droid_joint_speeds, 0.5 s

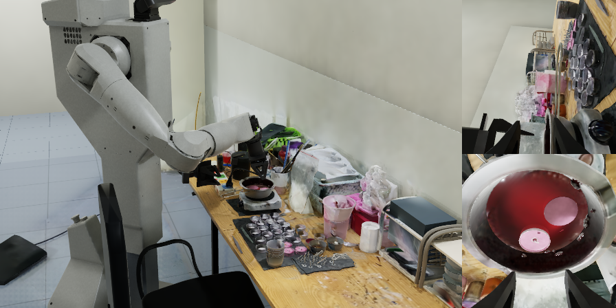R joints -57 -14 88 94 53 29 77, 471 172 141, 24 10 -97, -38 93 0, 44. L joints -37 33 -25 -115 -74 5 -23, 318 91 128, 87 -49 1, -3 -8 -100, 29. Camera 1013 -1650 917, -32 88 -34, 94 35 0

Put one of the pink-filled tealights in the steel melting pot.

[-0.05, -0.02, -0.05, 0.12, -0.12, -0.02, 0.13, 0.52, 0.00, 0.00, 0.00, 0.00, 0.00, 0.00, 0.00, 0.66]
